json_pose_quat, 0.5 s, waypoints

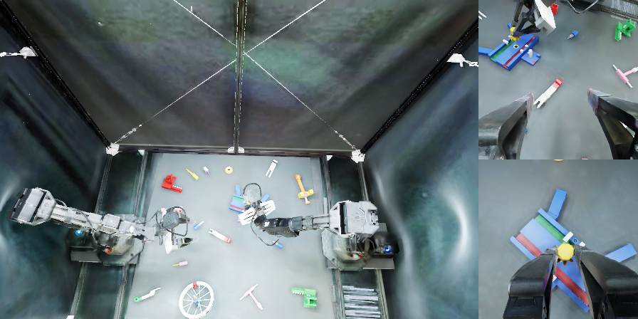R 158 -61 71, 64 31 -70, 45 -89 1, 16. L 12 148 188, 14 -86 -49, -95 -26 17, 60. Camera -202 5 1269, 43 -2 -90, 2 -100 3
{"right": {"position": [0.158, -0.061, 0.071], "rotation": [0.083, -0.897, -0.215, -0.377], "gripper": 0.016}, "left": {"position": [0.012, 0.148, 0.188], "rotation": [0.362, 0.712, -0.490, 0.350], "gripper": 0.060}}

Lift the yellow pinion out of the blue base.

{"right": {"position": [0.151, -0.059, 0.089], "rotation": [0.092, -0.912, -0.208, -0.341], "gripper": 0.000}}
